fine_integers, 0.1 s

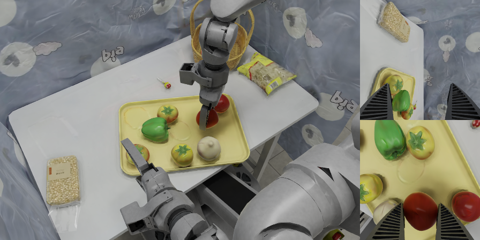R 426 -52 83, 0 0 -100, 55 -83 0, 72. L 361 248 185, 93 -3 -38, 38 0 93, 119. Camera -46 379 906, 50 -34 -80, -56 -83 0
42569,-5233,8263,-30040,-9083,5,7202,36093,24828,18520,14997,14671,9816,11903

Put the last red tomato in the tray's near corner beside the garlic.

41958,-5537,9958,-29977,-9276,-66,6694,36093,24828,18520,14997,14671,9816,11902
